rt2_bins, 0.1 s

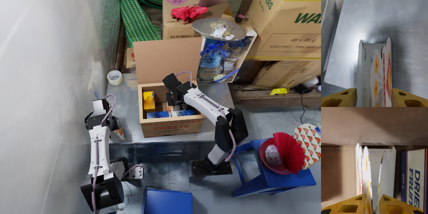R 340 -64 136, 40 1 -91, 3 -100 0, 7. L 219 276 128, 36 8 -93, 25 -97 1, 30. Camera -141 39 927, 49 -2 -87, -6 -100 -1

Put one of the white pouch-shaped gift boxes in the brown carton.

0 128 128 128 128 128 128 246 128 128 128 128 128 128 174
